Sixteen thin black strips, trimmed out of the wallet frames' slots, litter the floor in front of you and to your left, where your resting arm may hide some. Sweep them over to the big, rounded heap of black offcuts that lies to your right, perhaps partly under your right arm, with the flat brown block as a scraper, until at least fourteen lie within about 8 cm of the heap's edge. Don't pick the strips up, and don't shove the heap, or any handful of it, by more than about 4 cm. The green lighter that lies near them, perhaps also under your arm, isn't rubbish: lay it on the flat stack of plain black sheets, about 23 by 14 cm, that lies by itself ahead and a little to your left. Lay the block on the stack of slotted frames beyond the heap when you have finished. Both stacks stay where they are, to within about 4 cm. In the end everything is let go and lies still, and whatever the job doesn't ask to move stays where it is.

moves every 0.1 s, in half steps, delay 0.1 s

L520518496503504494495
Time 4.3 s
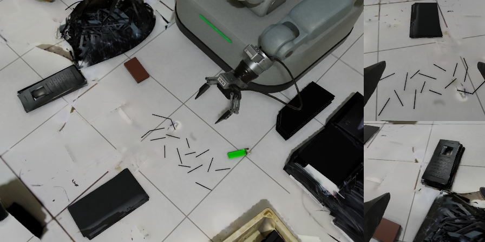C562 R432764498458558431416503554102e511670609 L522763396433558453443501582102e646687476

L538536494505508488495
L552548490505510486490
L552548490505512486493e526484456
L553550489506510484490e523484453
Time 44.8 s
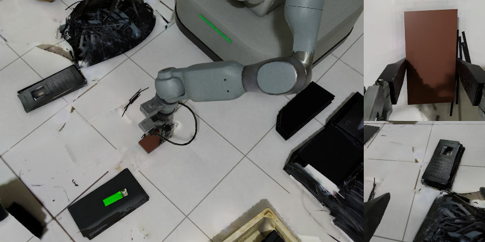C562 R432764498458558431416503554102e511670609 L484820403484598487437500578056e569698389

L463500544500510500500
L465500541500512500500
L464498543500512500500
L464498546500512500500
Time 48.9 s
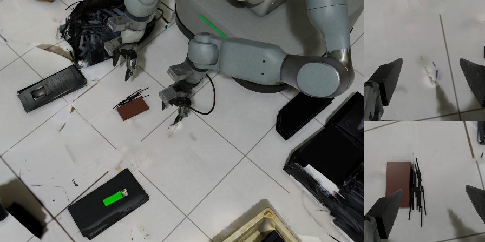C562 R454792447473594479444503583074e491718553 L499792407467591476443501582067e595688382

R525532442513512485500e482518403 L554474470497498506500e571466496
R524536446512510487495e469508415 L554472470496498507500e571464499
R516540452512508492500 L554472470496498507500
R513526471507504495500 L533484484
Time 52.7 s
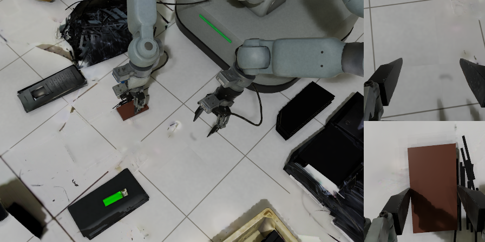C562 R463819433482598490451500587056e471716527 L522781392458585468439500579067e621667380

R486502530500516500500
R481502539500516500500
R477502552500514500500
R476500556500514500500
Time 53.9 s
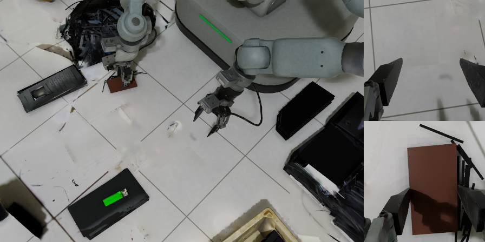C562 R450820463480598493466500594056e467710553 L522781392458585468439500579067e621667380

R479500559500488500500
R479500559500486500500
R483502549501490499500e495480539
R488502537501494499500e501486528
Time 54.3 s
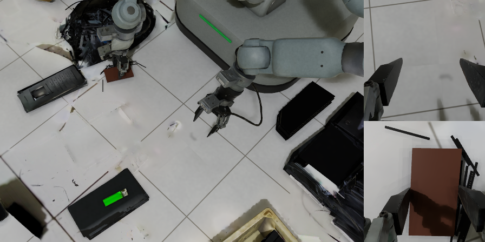C562 R446820475481598492458500591056e464705561 L522781392458585468439500579067e621667380

R494498516500498500494
R495498509501498501494
R499498501500498500494
R499498501500500500504
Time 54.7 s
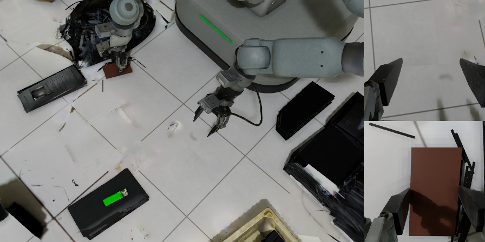C562 R445820477482598491458500591056e464704564 L522781392458585468439500579067e621667380

hold
R501480496
R502464491
R497446479
R492436474
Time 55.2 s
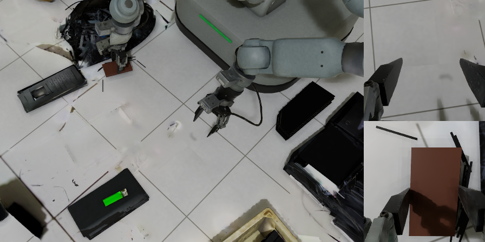C562 R446816476482598492458499591056e464703564 L522781392458585468439500579067e621667380

R490456478
R495484488
hold
hold
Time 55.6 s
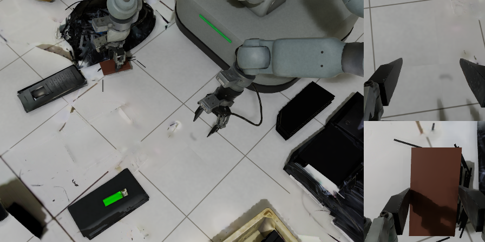C562 R444809473481598491458500591056e462702563 L522781392458585468439500579067e621667380

R479496484500498500500
R459490465
R444484452499498501500
R444486452499496501500
R442488456
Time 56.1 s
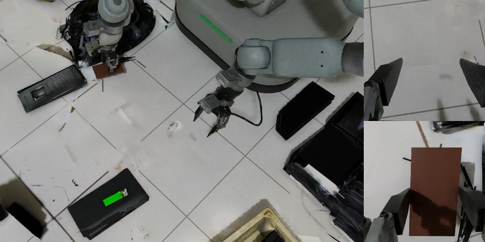C562 R437807466482598491455500589056e459703558 L522781392458585468439500579068e621667380

R441490458499498501500e461486457
R436490464499496501500e455478460
R431492473
R427496483501496501500
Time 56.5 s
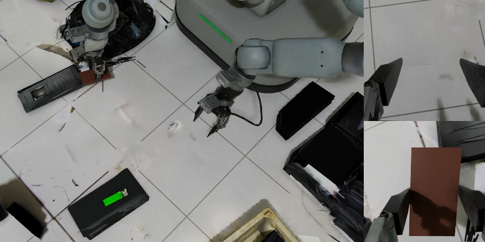C562 R424805458482598490452500588056e452700550 L522781392458585468439500579068e621667380

R431500484
R427502491501498501500e459468471
R428504497500496500500e455462473
R419502503
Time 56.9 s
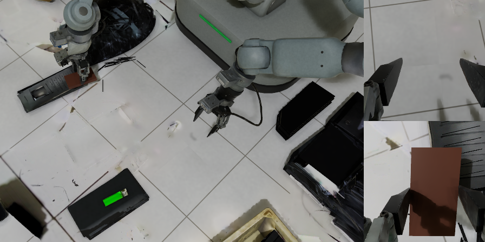C562 R411805454483598489449501586056e446696544 L522781392458585468439500579068e621667380

R420504508503498503500
R427506504501496501500
R438506500e467466471
R455504502e468464476
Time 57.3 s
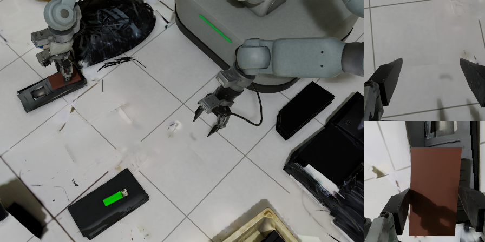C562 R399806455483598489447501585056e442693540 L522781392458585468439500579068e621667380

R462510503
R469518502
R475520501501498501500
R479516500e485480475
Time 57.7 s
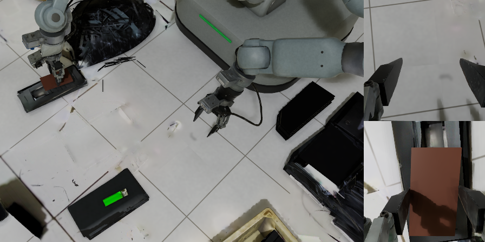C562 R391809455482598489447500585056e438688534 L522781392458585468439500579068e621667380

R482512500e482476475
R483510501
R492512500
R499516499
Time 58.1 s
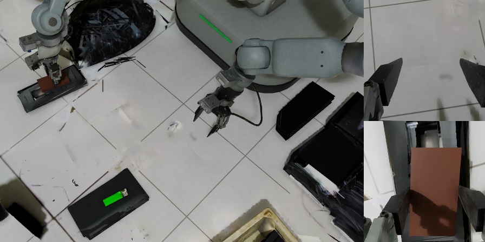C562 R389812455482598489447500585056e436686530 L522781392458585468439500579068e621667380

R499516499e492490485
R499512501e489486485
R493504502
R496500499
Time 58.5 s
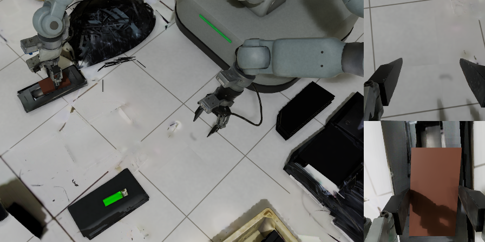C562 R389814455482598489447500585056e436686528 L522781392458585468439500579068e621667380

hold
hold
R499500499499500499517
R499500499499500499517
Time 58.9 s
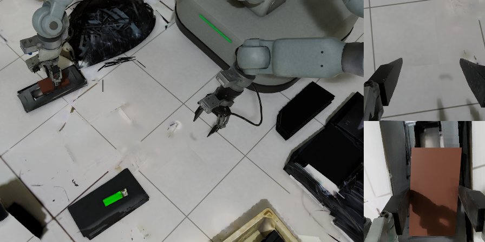C562 R389814455483598489447500585058e435685528 L522781392458585468439500579068e621667380

R499500501500500500513
hold
hold
hold
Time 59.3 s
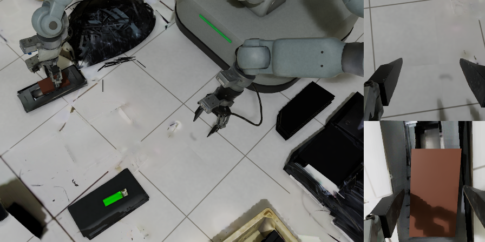C562 R388814455483598489447500585071e435684529 L522781392458585468439500579068e621667380

hold
R503478503
R504454504
R504442504
R510442501
R516446506e481458536
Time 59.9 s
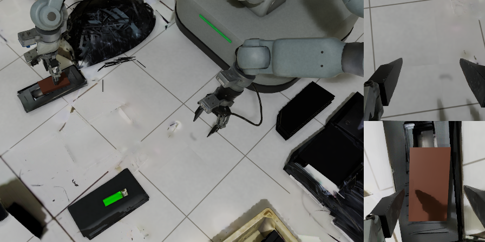C562 R390804457482598490447499585071e433680535 L522781392458585468439500579068e621667380

R518446510e479454535
R514448518
R517448518
R510468507
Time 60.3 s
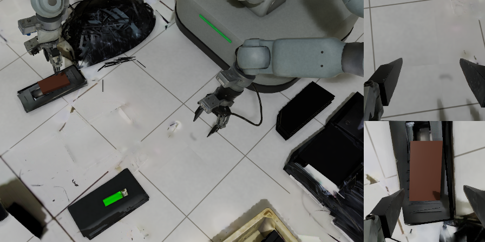C562 R392795461483598490447500585071e430674541 L522781392458585468439500579068e621667380

R504488496
R501498496
hold
hold
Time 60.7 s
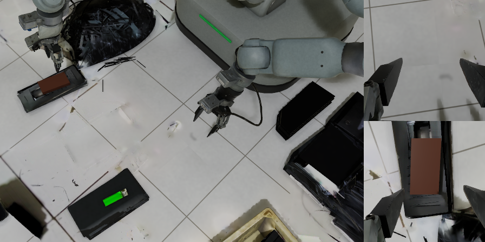C562 R393793461483598489446500584071e430672544 L522781392458585468439500579068e621667380

hold
hold
hold
hold
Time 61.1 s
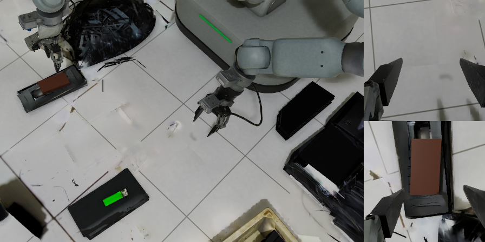C562 R393793461483598489447500584071e430672544 L522781392458585468439500579068e621667380

hold
hold
hold
hold
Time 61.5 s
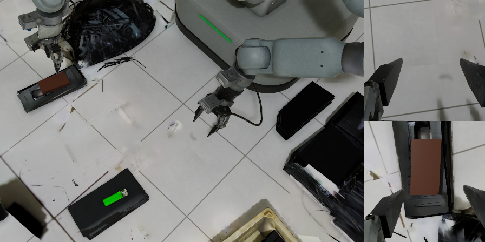C562 R393793461483598489447500585071e430672544 L522781392458585468439500579068e621667380

hold
hold
hold
hold
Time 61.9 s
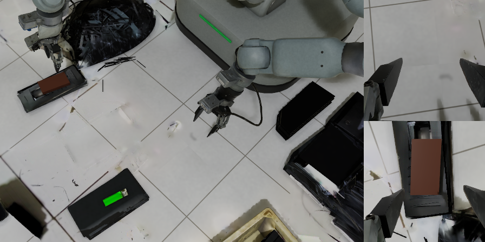C562 R393793461483598489447500585071e430672544 L522781392458585468439500579068e621667380

done
